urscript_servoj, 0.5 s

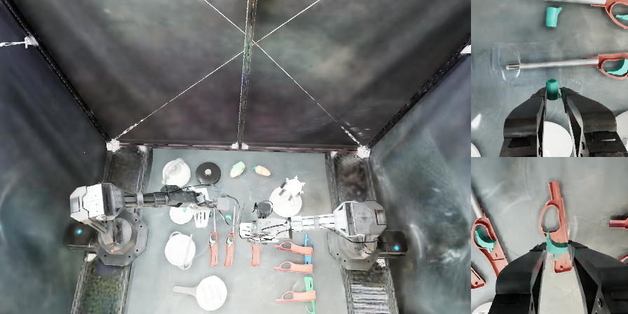R joints -1 16 14 -1 61 100, 0 -71 62, 0 -1 -100, -17 -98 1, 21. L joints 18 3 36 -3 40 17, 100 128 58, 1 -22 -98, -100 -6 0, 15. Camera -206 45 1264, 42 -2 -91, 2 -100 3
servoj([-0.0124, 0.2770, 0.2486, -0.0164, 1.0598, 1.7474]) # right
rq_move(170) # right
servoj([0.3075, 0.0456, 0.6238, -0.0521, 0.6980, 0.2929]) # left
rq_move(196) # left

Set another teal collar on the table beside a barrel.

servoj([-0.0259, 0.3244, 0.2931, -0.0055, 0.9590, 1.7288]) # right
rq_move(213) # right
servoj([0.3004, 0.1007, 0.6782, -0.0543, 0.5840, 0.2828]) # left
rq_move(255) # left
